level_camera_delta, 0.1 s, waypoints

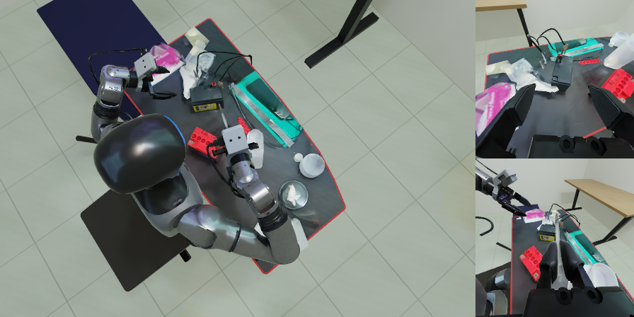R -28 664 245, -30 34 89, 94 -2 33, 6. L -212 733 420, 79 57 23, 32 -5 -95, 82. Camera 905, 0 97 24, 100 0 0

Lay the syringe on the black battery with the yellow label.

R501499541500502518494 L500500500
